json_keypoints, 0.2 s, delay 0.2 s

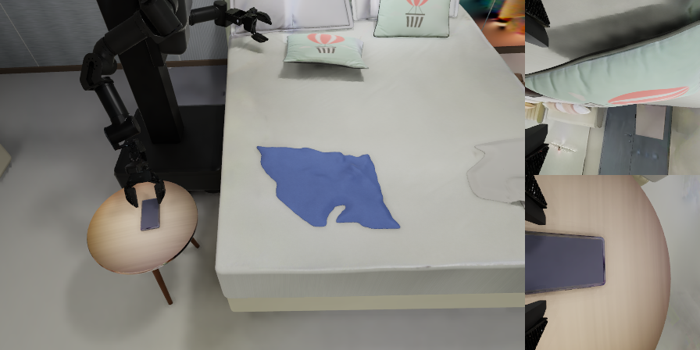R -127 -653 -78, 11 -63 -76, -99 -16 -1, 82. L 403 346 136, 84 -50 -21, 23 -1 97, 82. Camera 400 -1508 1110, -3 65 -76, 100 0 -5
{"right": {"points": [-140.2, -577.1, 13.7, -76.2, -645.1, -77.4, -177.2, -661.4, -78.6]}, "left": {"points": [301.9, 405.5, 160.7, 414.7, 344.8, 185.5, 390.9, 346.2, 85.9]}}

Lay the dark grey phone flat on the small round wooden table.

{"right": {"points": [-147.2, -537.4, 85.6, -83.0, -604.6, -5.9, -183.9, -622.3, -6.4]}, "left": {"points": [301.9, 405.4, 160.8, 414.7, 344.8, 185.5, 390.9, 346.3, 86.0]}}
